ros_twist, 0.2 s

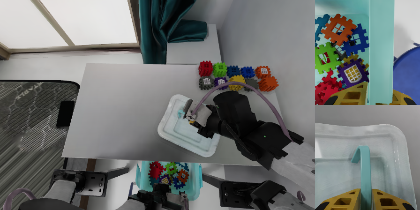R 249 -103 108, 40 47 -78, 89 -40 22, 11. L -32 -25 -79, 5 -36 -93, -100 -2 -4, 3. Camera 95 5 613, 36 5 -93, 6 -100 -3

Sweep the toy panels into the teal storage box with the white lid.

right_twist: {linear: {x: 0.043, y: -0.215, z: -0.039}, angular: {x: 0.09, y: 0.31, z: -0.78}}
right_gripper: {position: 0.000}
left_twist: {linear: {x: 0.000, y: 0.000, z: 0.000}, angular: {x: 0.00, y: 0.00, z: 0.00}}
left_gripper: {position: 0.000}
